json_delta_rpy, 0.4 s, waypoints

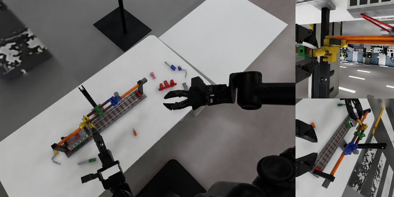R 412 -276 269, 65 51 -57, 61 -79 -1, 23. L 568 55 172, 96 -28 4, -4 0 100, 15. Camera 242 6 1053, 28 -27 -92, -69 -72 0

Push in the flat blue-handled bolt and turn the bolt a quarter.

{"right": {"grip": 0.29}, "left": {"position": {"x": 8.1, "y": -0.1, "z": -0.8}, "rotation": {"roll": -0.1, "pitch": 0.2, "yaw": 0.2}, "grip": 0.00}}
